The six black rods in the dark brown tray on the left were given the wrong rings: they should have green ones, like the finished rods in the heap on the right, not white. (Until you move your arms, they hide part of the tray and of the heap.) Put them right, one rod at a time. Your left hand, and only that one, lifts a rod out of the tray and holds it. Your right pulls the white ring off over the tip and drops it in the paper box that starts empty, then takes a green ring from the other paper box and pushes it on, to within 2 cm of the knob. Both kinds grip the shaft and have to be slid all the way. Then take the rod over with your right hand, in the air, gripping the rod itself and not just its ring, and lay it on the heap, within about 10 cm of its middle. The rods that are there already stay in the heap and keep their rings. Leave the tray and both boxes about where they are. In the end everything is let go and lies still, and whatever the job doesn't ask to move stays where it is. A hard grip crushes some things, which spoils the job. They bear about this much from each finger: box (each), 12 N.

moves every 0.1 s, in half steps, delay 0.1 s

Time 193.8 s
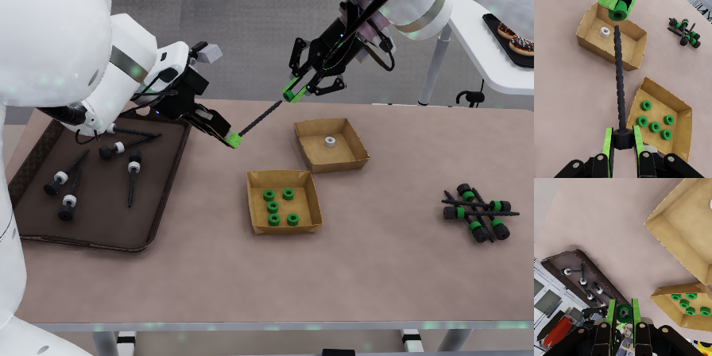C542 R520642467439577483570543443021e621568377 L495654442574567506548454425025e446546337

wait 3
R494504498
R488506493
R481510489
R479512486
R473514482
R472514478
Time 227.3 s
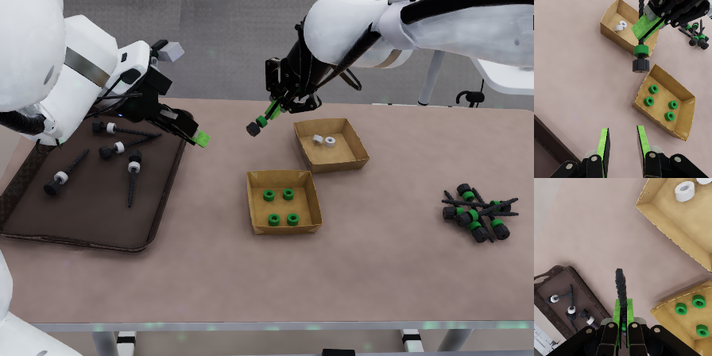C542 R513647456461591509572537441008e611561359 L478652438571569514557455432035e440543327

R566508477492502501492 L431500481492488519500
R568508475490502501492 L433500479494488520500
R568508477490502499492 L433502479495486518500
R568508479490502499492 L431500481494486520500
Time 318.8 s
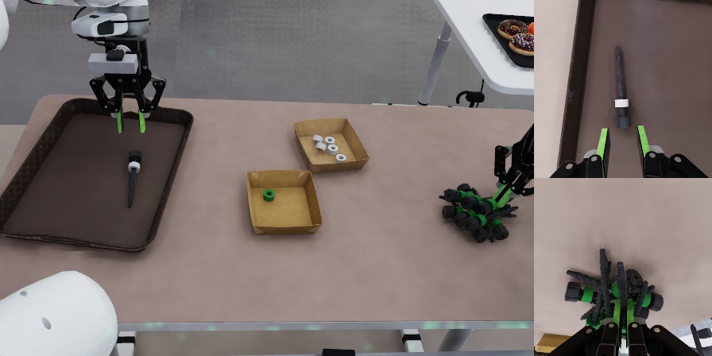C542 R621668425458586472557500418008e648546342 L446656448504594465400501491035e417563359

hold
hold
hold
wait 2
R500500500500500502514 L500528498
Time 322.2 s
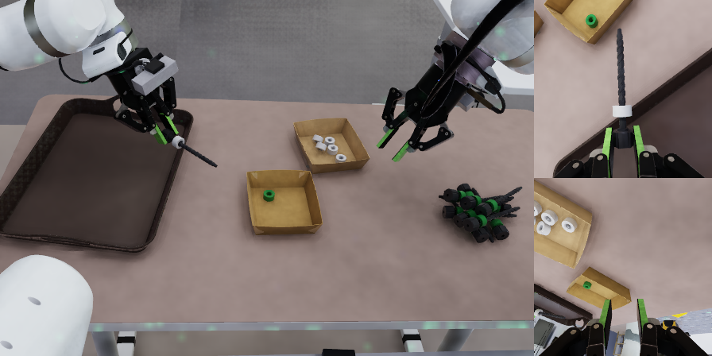C542 R563647432452585478568520430034e638547343 L464657446546588490443520420025e399562344

R449496512504496504500 L529500492493466487490
R445494512504496504500 L529500494491466487490
R445494510504496504500 L531498494491464487490
R445496512 L529500494491466489490
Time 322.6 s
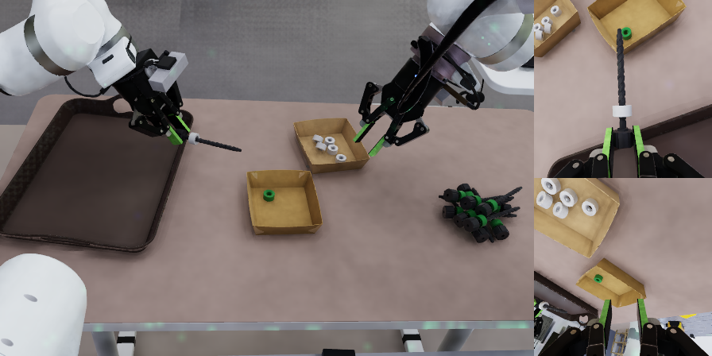C542 R552645434450584479570524433034e634548346 L471656446555583498468520407025e399560340

R445496510504496504500 L527502492489466489490
R445496512504496504500 L529500494487466487490
R447496510504496504500 L527500494485468487490
R447496512504496502500 L527502494483468487490
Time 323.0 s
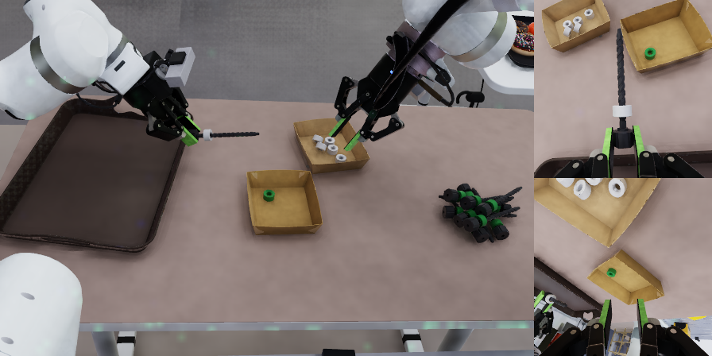C542 R541644435449584480571528435034e629550349 L477655445562578506494513401025e399559337

R443494512504496504500 L528500496483468487490
R445494512502496504500 L529500494481470487490
R447496510502496504500 L527502492479472486490
R447496510504496504500 L526500496479472486490
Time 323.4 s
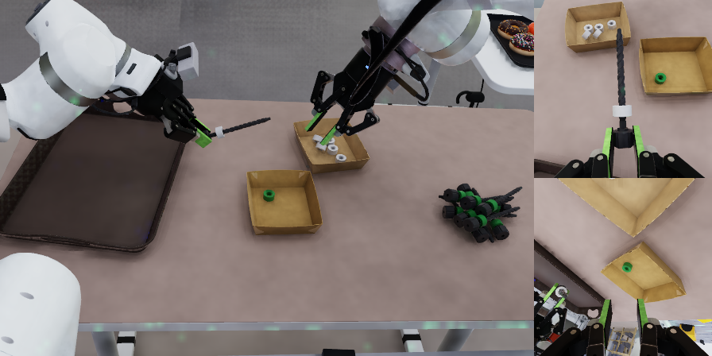C542 R530643437448583480572531438034e625552352 L482655444568572510517498401025e399559337

R443494510504496504500 L530500496477472486490
R445494510504496504500 L531502494477474486490
R445496512502496502500 L528502496475474486490
R445496512504496504500 L528502496475476486490
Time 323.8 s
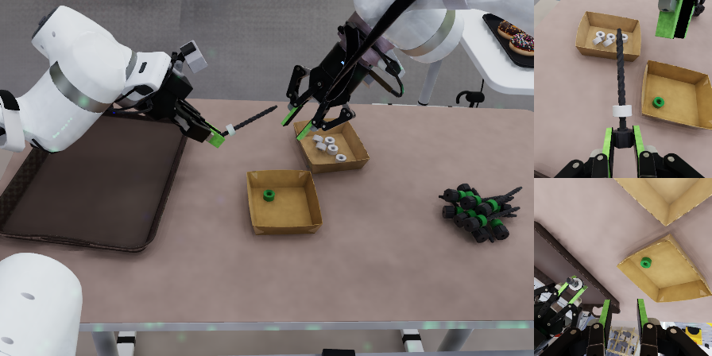C542 R519642438446582481574535442034e620555355 L488654443573567513535479409025e400559337

R445496512504496504500 L528500496473478486490
R469498508 L516502499485486491490
R473498506500498502500 L512504499486488493490
R469496506502498502500 L514504497483486491490
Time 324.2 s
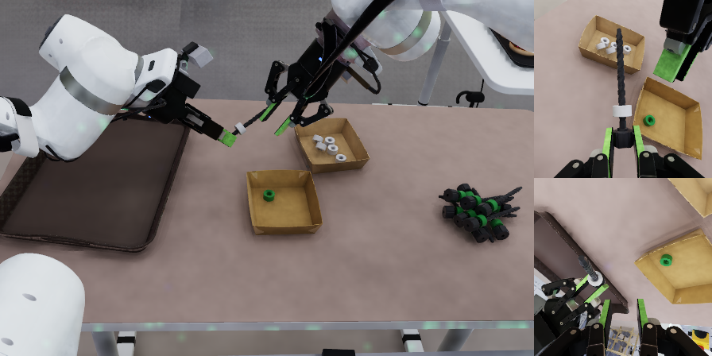C542 R511642440445582482574537444034e615558358 L493654443577563513544463419025e400559339

R463496507 L518504495483488491490
R477502506 L510504501490494495490
R487500507500498500500 L502504502
R486498505502496502500 L498504500
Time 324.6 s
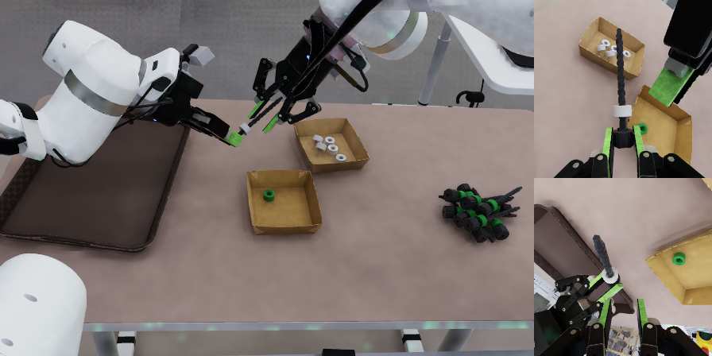C542 R505641440445581482574539445034e613560360 L496653442579560513547454425025e400560340

R482498505 L498506498
R484502505 L498506498
R484500505
R484498503
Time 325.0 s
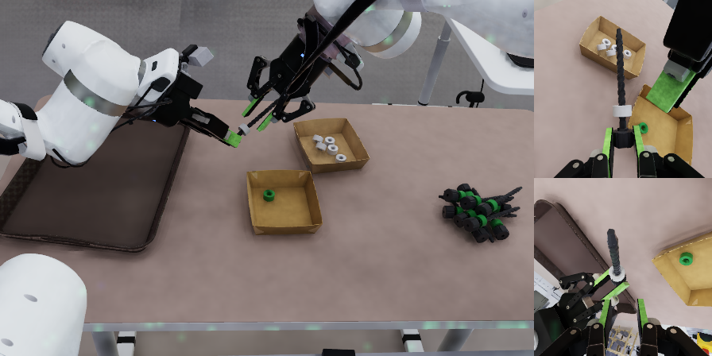C542 R502641441444581482575540447034e612561361 L495654442579560512547453425025e400560340

R486500503500498502500
R492500503
R498502504
hold
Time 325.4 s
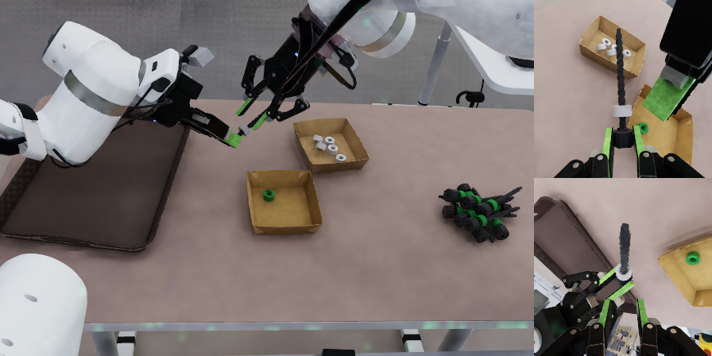C542 R500640441444581482575540447034e611562361 L495654442579560512547453425025e400560340

hold
hold
hold
hold
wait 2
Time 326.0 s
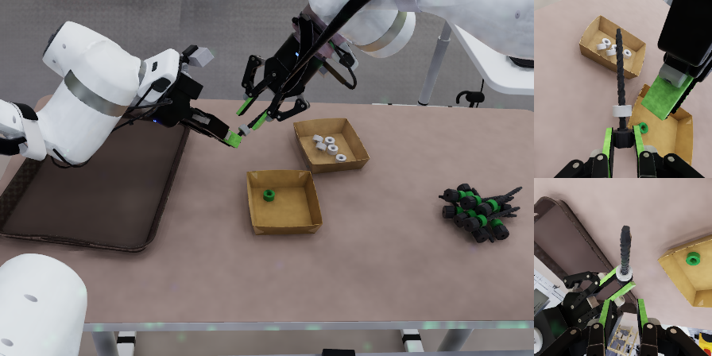C542 R500641441444581482575540447034e610563362 L495654442579560512547453425025e400560340

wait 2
R499524516500504502500
R498548532500506504500
R495558538500504504500
R492544527500502502500
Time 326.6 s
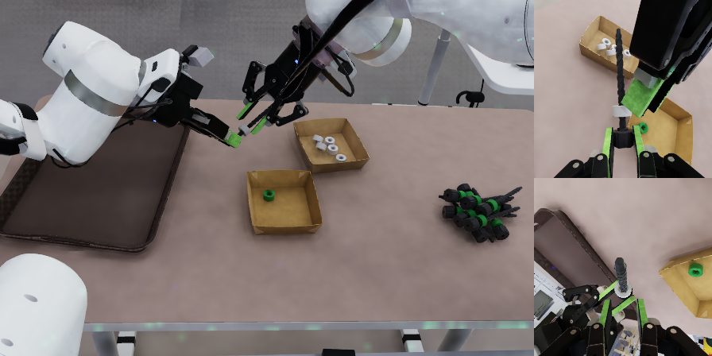C542 R500647445442580483573541445034e609565364 L495654442579560512547453425025e400560340

R493516514
R498508506
R498502502502502500466
R498502502502502500466
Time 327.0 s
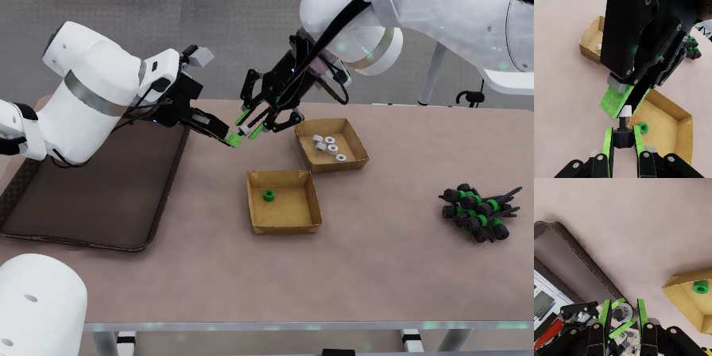C542 R499651448441579483572542445033e607568367 L495654442579560512547453425025e400560340

R504498504500500500469
R511496509500500500478
R528486524500500500479
R543478539500500500479
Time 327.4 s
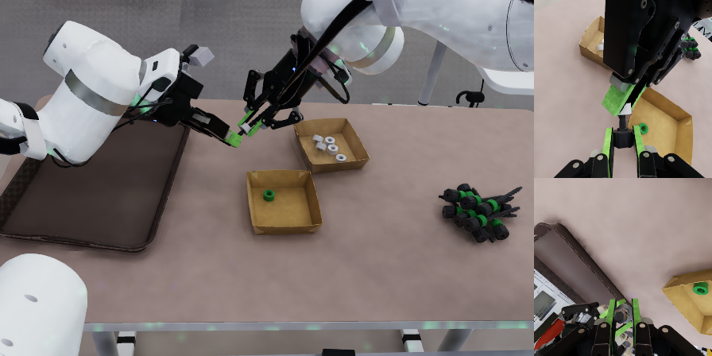C542 R500651449441579483572542445021e608568367 L496654442579560512547453425025e400560340

R553472546500500500479
R555474546
R551476542
R551476542
